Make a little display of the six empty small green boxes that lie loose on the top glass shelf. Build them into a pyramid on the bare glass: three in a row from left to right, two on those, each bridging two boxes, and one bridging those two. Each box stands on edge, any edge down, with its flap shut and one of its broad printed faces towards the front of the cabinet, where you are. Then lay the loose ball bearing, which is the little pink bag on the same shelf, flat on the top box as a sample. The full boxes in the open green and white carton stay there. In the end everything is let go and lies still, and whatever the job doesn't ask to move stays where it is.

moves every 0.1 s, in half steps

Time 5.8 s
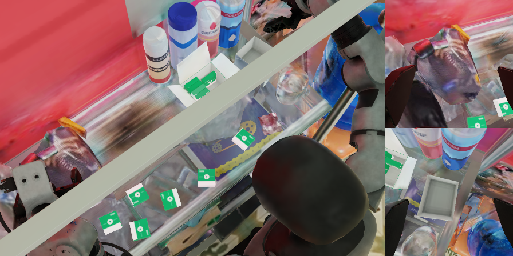C567 R541694398455585526548499588082e575667350 L433696311479561576595495530081e469689258

L508502509495506503478
L515506516489510504478
L529512527479520509488
L538518532474526512500
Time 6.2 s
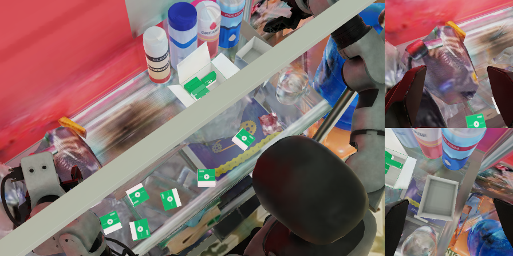C567 R541694398455585526548499588082e575667350 L436697315483566573597499523060e469688260

L542522531470530514500
L545526528469530515500
L546530520469530515500
L545532515469530515500
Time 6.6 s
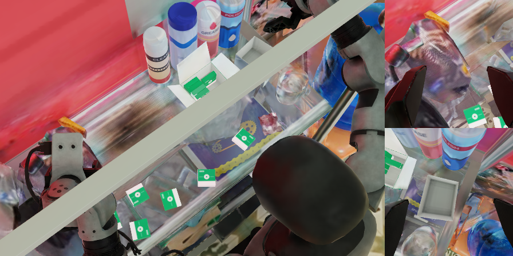C567 R541694398455585526548499588082e575667350 L444702319490578562599509504060e468685262

L543532511469530515500
L540530508470528517500
L540532502470528517500
L540534500471528515500e501478508
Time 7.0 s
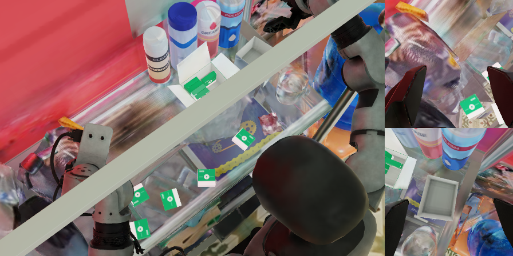C567 R541694398455585526548499588082e575667350 L452708320493587548597517484060e468683264

L540534500470530514500e501476508
L545536496470532511500
L541540493468530512500
L539540491468530512500
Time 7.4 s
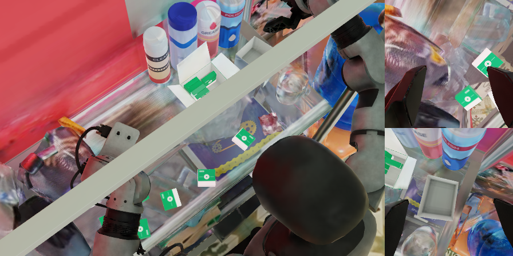C567 R541694398455585526548499588082e575667350 L459714319494595532591518463060e469679266

L533534492471530515500
L529532491471530515500
L528532489471530515500
L525532490471530515500
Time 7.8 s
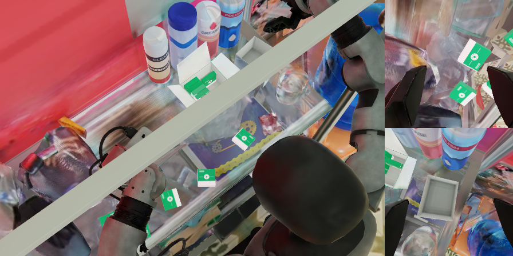C567 R541694398455585526548499588082e575667350 L465721317492598515581516444060e469678270

L520530488473530516500e506478524
L518528491474530515500e508474525
L515520492481520507500
L513524490479518506500
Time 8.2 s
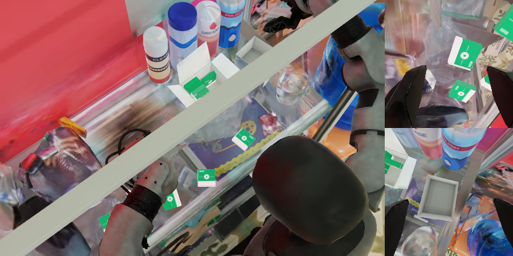C567 R541694398455585526548499588082e575667350 L468726315486599502571512430060e470675274

L508518494482518509500
L510514498484520510500
L503510500485518511500
L502508501485518511500
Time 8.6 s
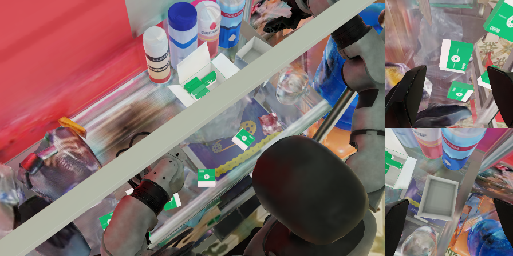C567 R541694398455585526548499588082e575667350 L470729313481598493562506421060e471674278

L499510502484520510500
L496504505491514508500e510482519
L495502506491512508500e510480519
L499506502489510507500
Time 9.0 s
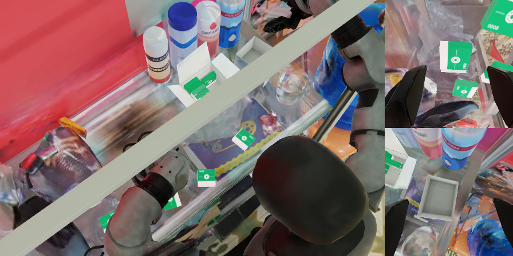C567 R541694398455585526548499588082e575667350 L470730313476596487553502415060e473672281

L500508500492506503500
L497500503
L498494506
L499494507
L498494509
L498494509
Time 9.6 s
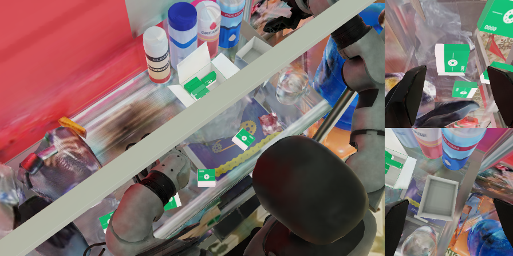C567 R541694398455585526548499588082e575667350 L470732313475595484552499414060e473672282

L498494509
L499494507
L499494507
L499494507
L499494507
L499494507
L498496506
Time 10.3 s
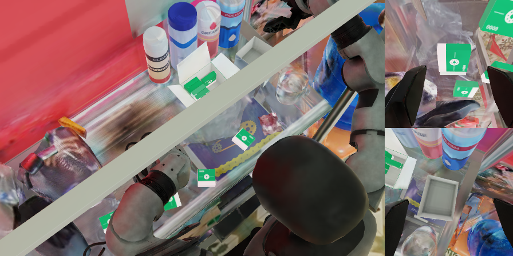C567 R541694398455585526548499588082e575667350 L470731313474595485552500414060e473672282

L499498504
L500498503
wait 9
L496514502
L493528502
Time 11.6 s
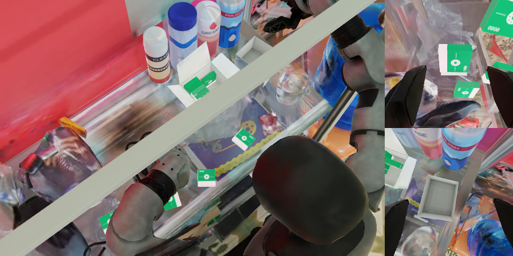C567 R541694398455585526548499588082e575667350 L470732313475596485552500414060e473673282

L494526500
L496522502
L497520503
L496518502
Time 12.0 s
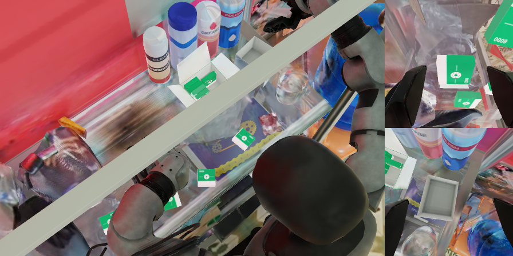C567 R541694398455585526548499588082e575667350 L470736313475596484552499415060e473676283

L496514502
L496512502
L496510502500500503495
L496504502500500503495
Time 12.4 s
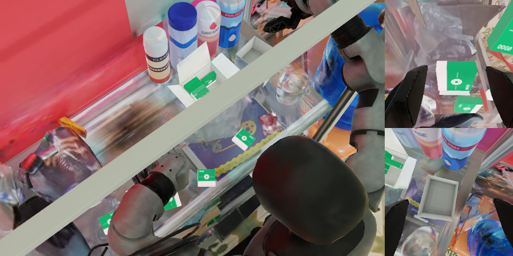C567 R541694398455585526548499588082e575667350 L470738313475596484552500415057e473677283

L496502502500500503490
L496502499502500501490
L496502499502500501490
L496502499502500501490
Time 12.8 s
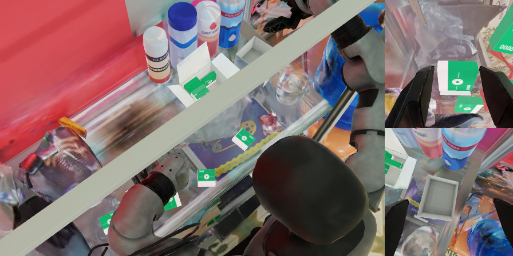C567 R541694398455585526548499588082e575667350 L470738314475596485552500415042e473677283

L497500500499500502490
L497500500499500502490
L497500500499500502490
L496502499500500503495
